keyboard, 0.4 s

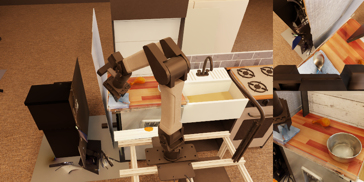R -80 685 728, -35 87 33, 59 -6 80, 40. Camera 711, 0 66 75, 100 0 0

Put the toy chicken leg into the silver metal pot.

> d1 r38 w8 z11
